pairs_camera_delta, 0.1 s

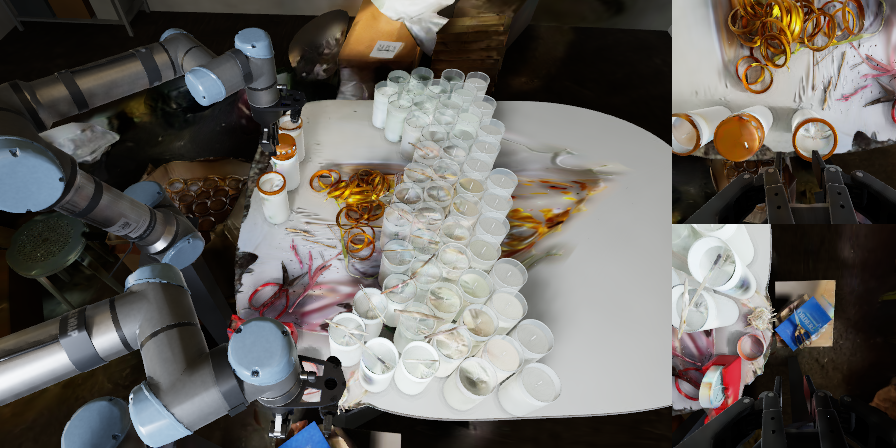R -85 320 726, 0 57 82, -9 82 -57, 28. L -169 -209 1099, 1 55 84, -9 83 -55, 38. Camera 1040, 0 -57 -82

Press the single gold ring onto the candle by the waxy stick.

R: rotation rx=-0.1 ry=+0.0 rz=+0.1 grip=+1 | L: position x=+6 y=-11 z=-17 rotation rx=+0.0 ry=-0.1 rz=+0.0 grip=+2
